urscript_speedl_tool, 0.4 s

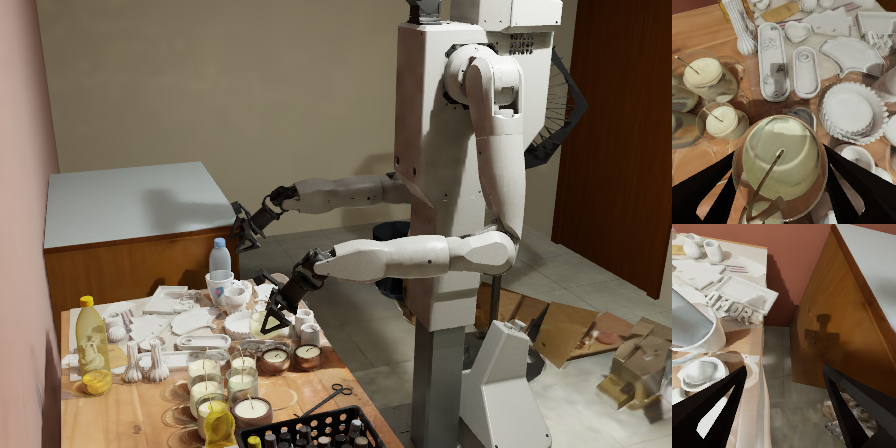R -321 827 2089, -74 65 -14, -31 -15 94, 89. L -177 851 1603, -64 77 2, 3 0 100, 82. Base. Camera 958, 0 34 94, 100 0 0

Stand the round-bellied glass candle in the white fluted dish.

speedl(in_tool([0.000, 0.000, 0.000, 0.00, 0.00, 0.00]), a=5) # right
rq_move(3) # right
speedl(in_tool([0.034, 0.133, 0.039, -0.10, -0.01, 0.10]), a=5) # left
rq_move(138) # left
set_base([0.000, 0.000, 0.000])
